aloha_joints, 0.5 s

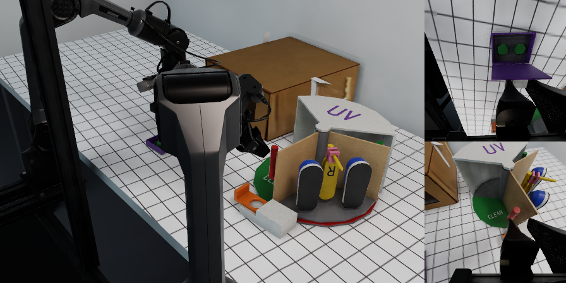R joints 62 102 -76 -48 65 99, 314 -44 149, 65 -22 -73, -30 -95 2, 31. L joints -15 97 -62 -6 58 -105, 295 225 77, 0 -6 -100, 99 10 0, 29. Camera -207 -587 626, 51 68 -53, 80 -60 0
[-0.266, 1.697, -1.075, -0.102, 1.019, -1.826, 0.29, 1.075, 1.785, -1.322, -0.843, 1.134, 1.730, 0.31]

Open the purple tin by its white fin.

[-0.263, 1.685, -1.095, -0.090, 1.054, -1.821, 0.36, 1.075, 1.785, -1.322, -0.843, 1.134, 1.730, 0.30]
